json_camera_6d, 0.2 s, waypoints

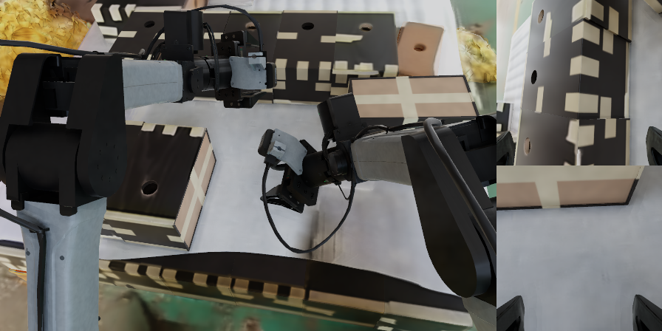R 44 31 711, -69 23 68, 25 -81 53, 72. L 20 -188 738, 72 -23 66, 7 96 26, 88. Camera 659, -11 -58 -81
{"right": {"position": [0.044, 0.031, 0.711], "rotation": [-0.676, -0.534, -0.508, 0.249, -0.814, 0.525], "gripper": 0.072}, "left": {"position": [0.020, -0.188, 0.738], "rotation": [0.696, 0.140, -0.705, 0.067, 0.964, 0.257], "gripper": 0.088}}

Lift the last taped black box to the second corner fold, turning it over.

{"right": {"position": [0.121, 0.019, 0.683], "rotation": [-0.630, -0.538, -0.560, 0.264, -0.827, 0.497], "gripper": 0.043}, "left": {"position": [0.046, -0.159, 0.754], "rotation": [0.706, 0.158, -0.691, 0.064, 0.957, 0.284], "gripper": 0.089}}
